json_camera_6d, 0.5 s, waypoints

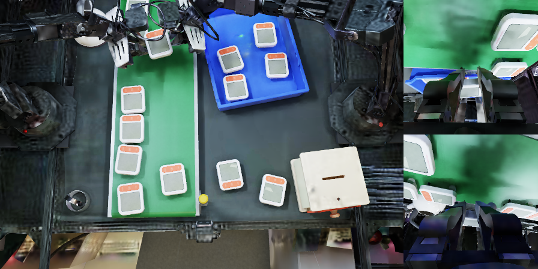R -80 -260 956, -64 27 72, 24 96 -15, 11. L -158 -240 957, 57 3 82, -22 -96 18, 15. Camera 989, 0 -24 -97
{"right": {"position": [-0.080, -0.260, 0.956], "rotation": [0.730, -0.081, 0.679, 0.242, 0.959, -0.146], "gripper": 0.011}, "left": {"position": [-0.158, -0.240, 0.957], "rotation": [-0.793, 0.286, 0.538, -0.221, -0.958, 0.182], "gripper": 0.015}}

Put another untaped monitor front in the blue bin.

{"right": {"position": [0.045, -0.315, 0.974], "rotation": [0.711, -0.061, 0.701, 0.244, 0.956, -0.164], "gripper": 0.011}, "left": {"position": [-0.015, -0.311, 0.955], "rotation": [-0.779, 0.261, 0.570, -0.204, -0.965, 0.163], "gripper": 0.015}}
